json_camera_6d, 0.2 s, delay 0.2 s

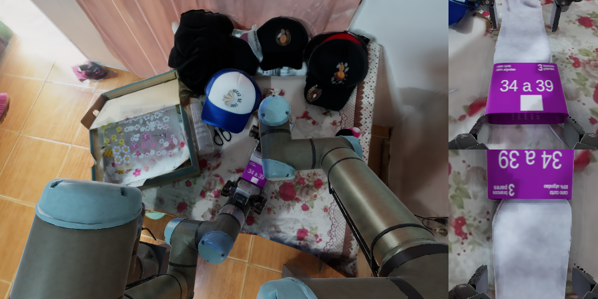R 163 -15 866, 14 25 96, -88 -41 23, 88. L 92 127 849, 40 -37 84, 88 41 -23, 80. Camera 868, -11 -31 -95
{"right": {"position": [0.163, -0.015, 0.866], "rotation": [-0.450, 0.879, -0.160, -0.883, -0.409, 0.231], "gripper": 0.088}, "left": {"position": [0.092, 0.127, 0.849], "rotation": [0.260, -0.830, -0.493, 0.881, 0.413, -0.231], "gripper": 0.080}}

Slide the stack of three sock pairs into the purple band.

{"right": {"position": [0.205, -0.092, 0.884], "rotation": [-0.450, 0.878, -0.161, -0.883, -0.410, 0.231], "gripper": 0.088}, "left": {"position": [0.092, 0.127, 0.849], "rotation": [0.260, -0.830, -0.493, 0.881, 0.413, -0.231], "gripper": 0.081}}
